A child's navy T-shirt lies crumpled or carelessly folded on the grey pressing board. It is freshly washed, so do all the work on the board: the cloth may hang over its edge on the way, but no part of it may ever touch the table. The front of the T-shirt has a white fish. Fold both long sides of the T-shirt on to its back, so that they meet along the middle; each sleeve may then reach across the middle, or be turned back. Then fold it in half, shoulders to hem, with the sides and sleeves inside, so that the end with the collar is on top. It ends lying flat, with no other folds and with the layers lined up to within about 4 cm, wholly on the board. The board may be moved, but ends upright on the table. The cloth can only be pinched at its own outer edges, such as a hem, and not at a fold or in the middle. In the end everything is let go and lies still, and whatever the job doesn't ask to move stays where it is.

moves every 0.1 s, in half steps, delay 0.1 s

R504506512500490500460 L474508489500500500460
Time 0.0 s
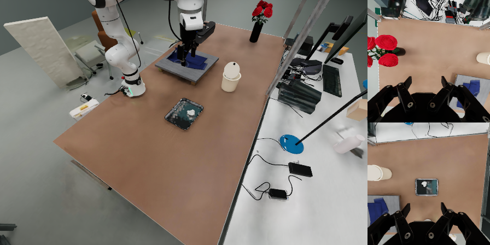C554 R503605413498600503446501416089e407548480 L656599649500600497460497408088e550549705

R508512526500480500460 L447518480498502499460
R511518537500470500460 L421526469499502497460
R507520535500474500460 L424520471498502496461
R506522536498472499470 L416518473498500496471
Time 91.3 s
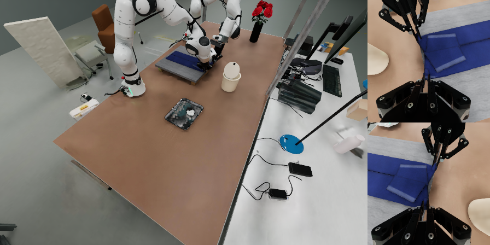C554 R542696530515589543594500467012e442562497 L563695559468590470433501574012e601598691

R494500510 L490502497
R494500510 L490502497
R495500509 L490502497
R495500509 L490502497
R495500509 L490502497
R495500509 L490502497
R495500509 L490502497
R495500509 L490502497
R495500509 L490502497
R495500509 L490502497
R495500509 L490502497
R495500509 L490502497
R495500509 L490502497
R495500509 L490502497499500502514
R495500509 L491502495499500502512
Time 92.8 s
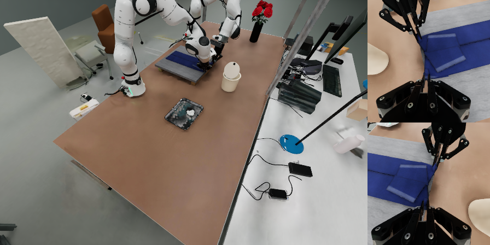C554 R542696530515589543594500467012e442562498 L563695559468590470433501574012e601599691

R496500507 L490502497499500502512
R496500502 L494502499
R496500495
R496500491 L509500505
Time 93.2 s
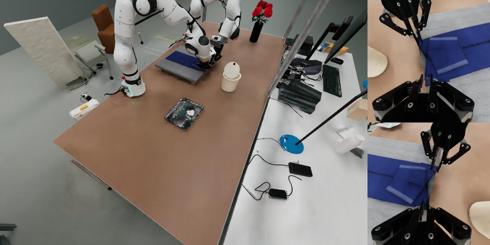C554 R542695532515589543594500467012e442562498 L561696558467589469433500574024e601599690

R496502491 L510500506
R496500491 L508500507
R496500491 L506500506
R494500494 L505500508
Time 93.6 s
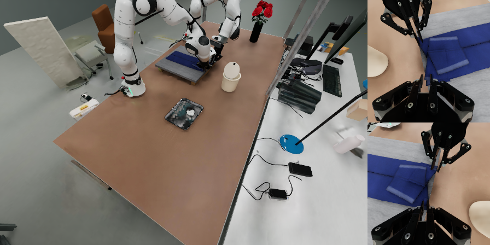C554 R542695531515589543594500467012e442562498 L562696558467589469432500574024e601599690

R495500497 L505500508
R495500501 L498500503500500500500
R495500501 L494500499
R495500501 L487498495501500503500
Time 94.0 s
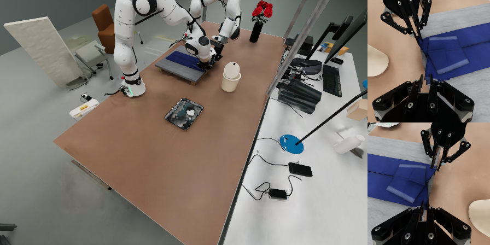C554 R542696531515589543594500466012e442562498 L562696558467589469432501574024e601599690

R496500500 L483498490
R496500500 L483498490
R496500500 L485498491
R496500500 L488498493
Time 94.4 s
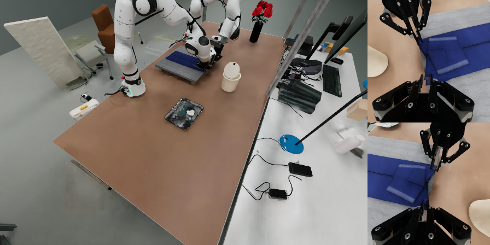C554 R542696531515589543594500466012e442562498 L561696558467589469432500574024e601599690

R496500500 L491498492
R496500500 L492498493
R496500500 L492498493
L492498493
